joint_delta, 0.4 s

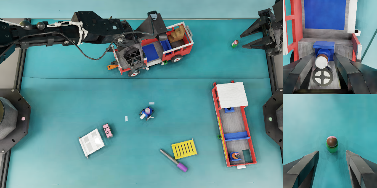R joints -97 19 45 64 64 -151, 276 -335 39, -5 82 -57, 100 6 0, 34. L joints 25 23 9 5 43 1, 216 34 64, 17 -21 -96, -93 -37 -9, 23. Camera -149 8 809, 29 1 -96, 0 -100 -1

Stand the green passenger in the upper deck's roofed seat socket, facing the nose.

R531522490521487486499 L500500500500500500499
